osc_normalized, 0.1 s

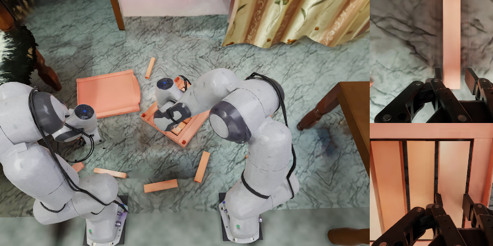R 422 26 39, -1 1 -100, -79 61 1, 32. L 351 443 25, 8 33 -94, 97 -26 -1, 39. Camera -129 -30 1114, 46 -3 -89, -3 -100 2

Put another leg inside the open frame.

[0.000, 0.000, 0.002, -0.008, 0.003, 0.000, -0.01, -0.001, 0.000, -0.006, 0.000, -0.013, 0.014, 0.99]
